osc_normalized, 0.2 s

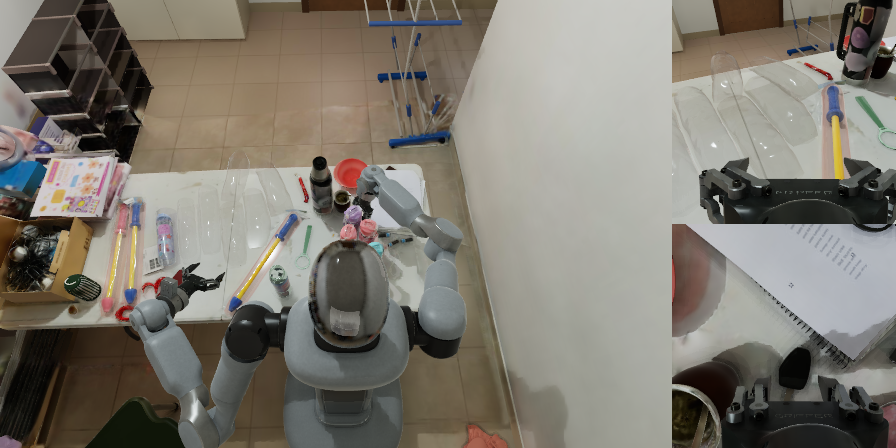R 596 -75 37, 1 11 -99, -79 -60 -8, 51. L 299 470 197, 76 -29 -58, -36 -93 0, 102. Camera -190 14 1410, 48 1 -88, 0 -100 -1

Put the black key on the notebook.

[0.001, 0.007, -0.069, -0.004, -0.001, -0.002, -0.01, 0.000, 0.000, 0.000, 0.000, 0.000, 0.000, -1.00]
